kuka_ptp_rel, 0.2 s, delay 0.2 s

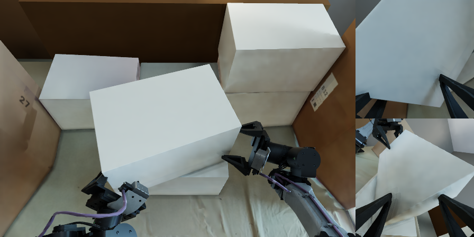R joints -4 77 38 66 -80 -27, 290 -161 330, 21 98 7, 58 -18 80, 90. L joints -80 54 58 -45 -68 4, 190 131 339, 96 -12 -25, -26 -71 -66, 90. Camera -1 -2 941, 52 -2 -85, -1 -100 2

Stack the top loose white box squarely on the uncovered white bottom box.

R: PTP_REL {A1 0.02, A2 1.04, A3 -0.14, A4 3.52, A5 -0.07, A6 2.43}
L: PTP_REL {A1 0.23, A2 -0.16, A3 -0.05, A4 0.16, A5 0.33, A6 0.44}
